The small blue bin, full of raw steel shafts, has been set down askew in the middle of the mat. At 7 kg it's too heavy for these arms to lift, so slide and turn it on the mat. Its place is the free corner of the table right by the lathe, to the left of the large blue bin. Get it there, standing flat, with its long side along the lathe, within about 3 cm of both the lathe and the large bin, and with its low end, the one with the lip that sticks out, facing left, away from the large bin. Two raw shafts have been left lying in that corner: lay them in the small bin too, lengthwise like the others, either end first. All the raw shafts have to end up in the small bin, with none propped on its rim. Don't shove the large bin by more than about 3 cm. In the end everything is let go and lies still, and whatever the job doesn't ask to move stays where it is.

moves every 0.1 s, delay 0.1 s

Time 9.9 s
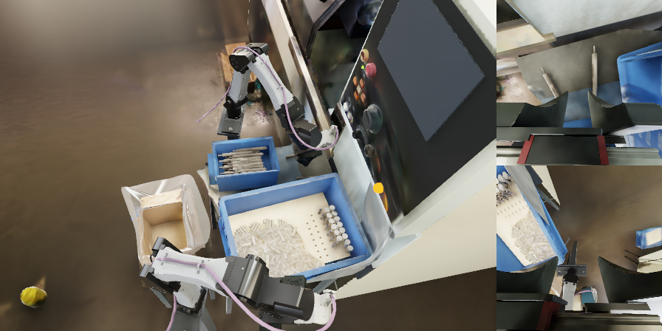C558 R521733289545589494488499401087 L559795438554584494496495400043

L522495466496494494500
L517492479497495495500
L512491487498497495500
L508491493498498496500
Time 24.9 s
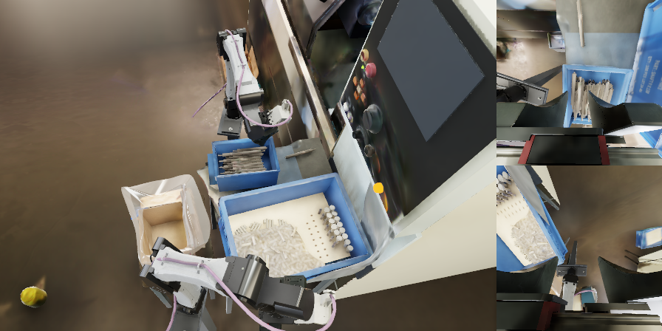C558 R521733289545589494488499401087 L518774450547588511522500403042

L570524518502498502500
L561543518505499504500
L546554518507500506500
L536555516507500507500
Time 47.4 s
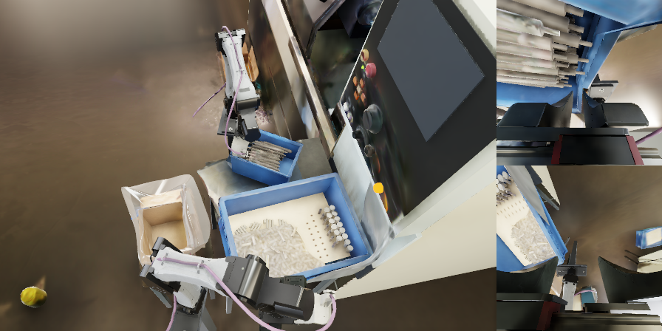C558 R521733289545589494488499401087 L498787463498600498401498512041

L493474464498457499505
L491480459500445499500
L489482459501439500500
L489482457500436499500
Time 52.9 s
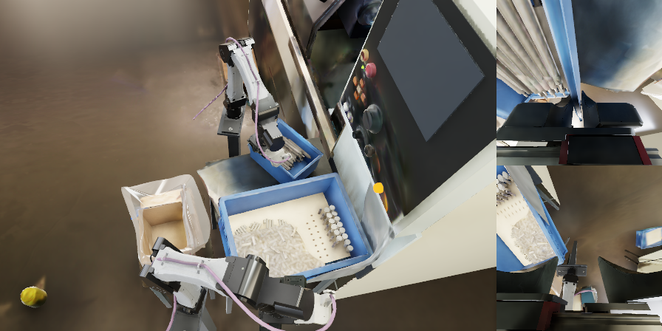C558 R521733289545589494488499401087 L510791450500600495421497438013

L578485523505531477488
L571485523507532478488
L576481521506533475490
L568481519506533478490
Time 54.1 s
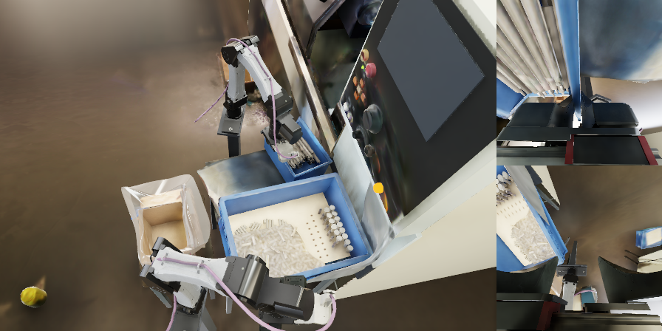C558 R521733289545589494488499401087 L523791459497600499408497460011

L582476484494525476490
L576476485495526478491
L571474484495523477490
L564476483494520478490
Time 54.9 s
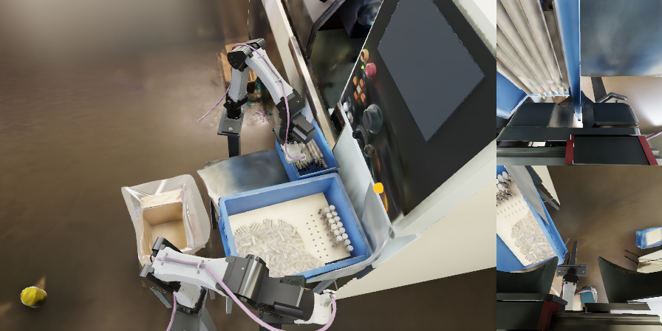C558 R521733289545589494488499401087 L534792459498600500404498472010

L566475471490519480491
L562477471489518480491
L558476472488517480491
L562475467488517481491
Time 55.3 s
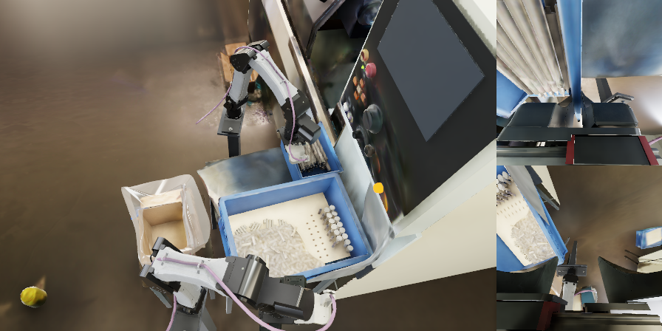C558 R521733289545589494488499401087 L538792458498600501403498476010

L561475468489516481491
L559476468488516481491
L564478464487516481491
L564476462486516480491
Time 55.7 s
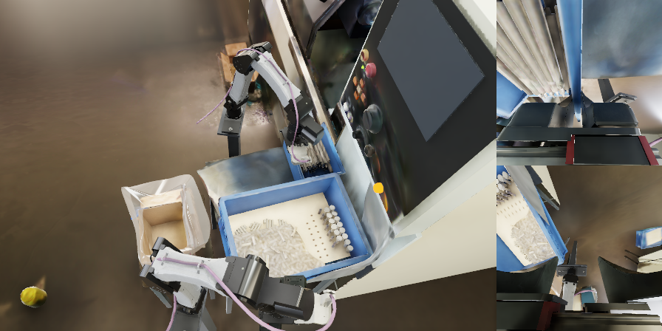C558 R521733289545589494488499401087 L540792458497600501402498478010

L560475464487515481491
L560475464486514481491
L559477463486514482491
L546479468487512485491
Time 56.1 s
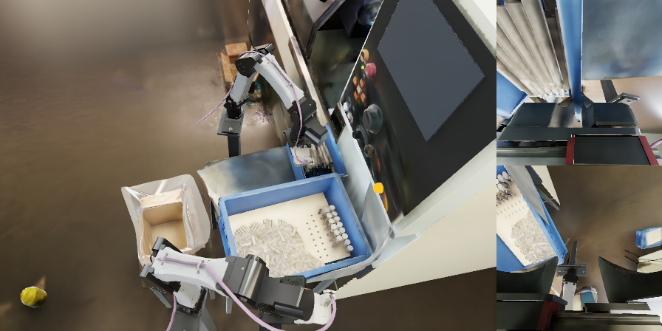C558 R521733289545589494488499401087 L544792456497600502402498481010

L534480474489510489491
L521473485488508492531
L511469494487506495531
L506470498488504496523
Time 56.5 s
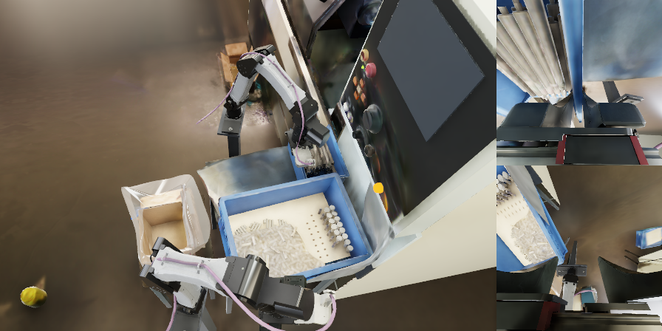C558 R521733289545589494488499401087 L546791454499600498401499485039

L498456513485502497500
L493445525483502498500
L488435532480502498500
L488435530477503498500
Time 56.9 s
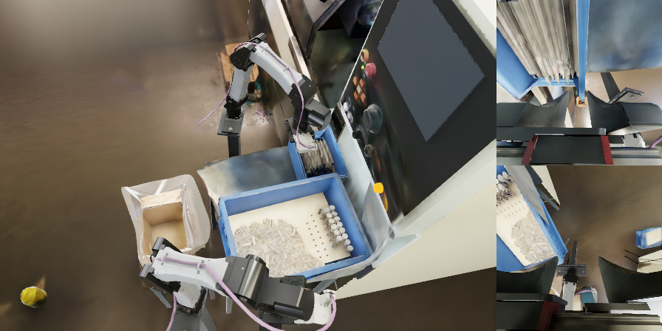C558 R521733289545589494488499401087 L545777464502599488402500482040

L491456515482505498500
L497475500486506498500
L500486490490506498500
L500487491492504499500
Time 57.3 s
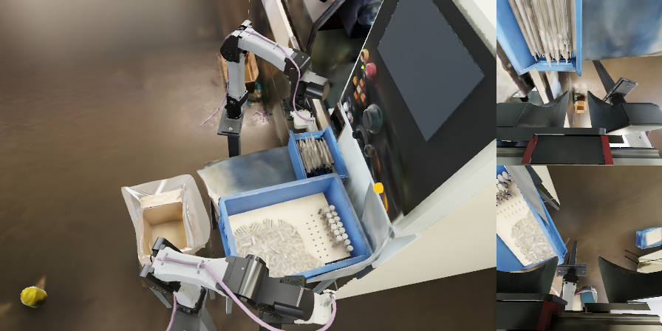C558 R521733289545589494488499401087 L543768470502598479401498483040

L500500500500500500500
L500500500
hold
hold
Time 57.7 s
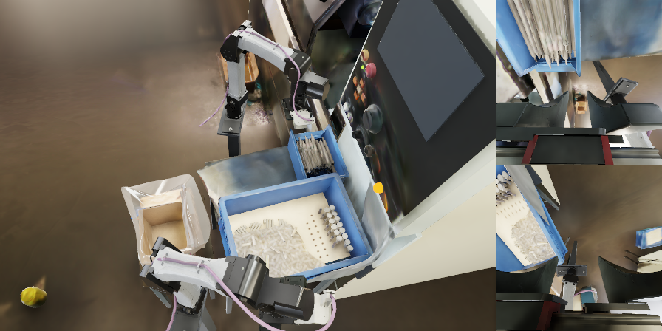C558 R521733289545589494488499401087 L543769470502598479401498484040

hold
hold
hold
hold
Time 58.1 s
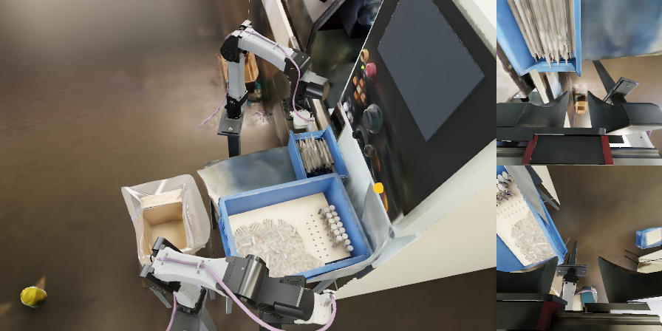C558 R521733289545589494488499401087 L543769470502598479401498484040

hold
hold
hold
hold
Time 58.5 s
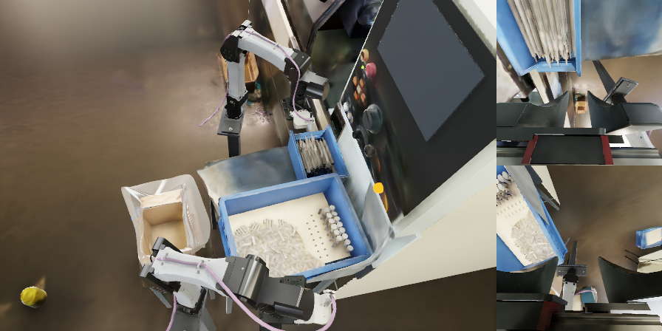C558 R521733289545589494488499401087 L543769470502598479401498484040

hold
hold
hold
hold
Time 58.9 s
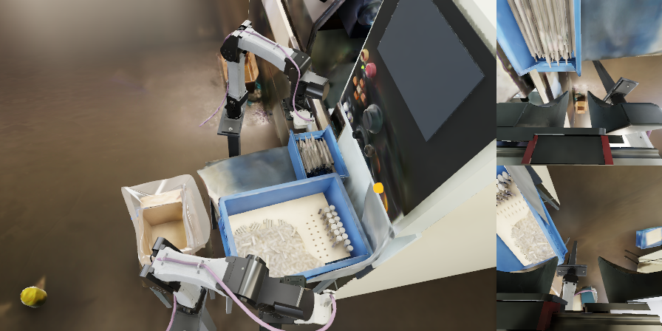C558 R521733289545589494488499401087 L543769470502598479401498483040

done
